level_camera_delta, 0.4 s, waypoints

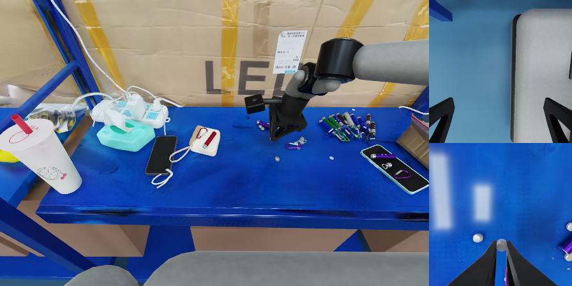R 156 395 413, -21 98 0, -2 -1 100, 9. L -228 834 11, 1 96 28, 100 -1 -1, 89. Base. Camera 459, -1 71 70, 100 1 0

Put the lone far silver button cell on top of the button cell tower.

R519506463500502500495 L500500500500500500499 B500500499
